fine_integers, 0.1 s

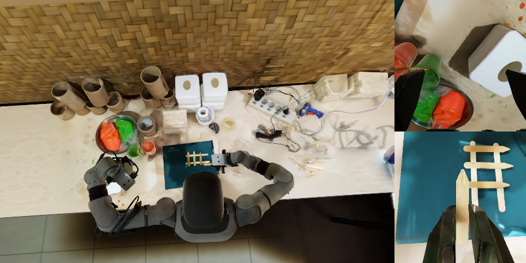R 207 -48 63, -3 71 -70, 100 4 -1, 11. L 163 333 193, -1 0 -100, -67 74 0, 81. Camera 45 23 1089, 30 0 -95, -3 -100 -1
20673,-4813,6257,-17159,-17817,-7108,1055,16350,33309,19295,11272,-29254,-5,8122

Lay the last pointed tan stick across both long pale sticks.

21519,-4032,6680,-21678,-13456,-9132,0,16368,33315,19305,11263,-29263,-2,8158
